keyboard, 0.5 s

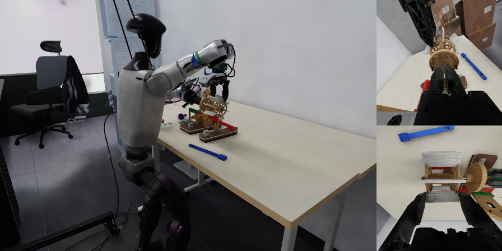R 131 224 978, 10 99 9, -60 -1 80, 58. L 65 259 1037, 68 17 -72, -71 41 -58, 3. Camera 424, 0 33 94, 100 0 0

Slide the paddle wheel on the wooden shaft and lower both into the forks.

R> d1 s1 x11 L> a3 w2 x1
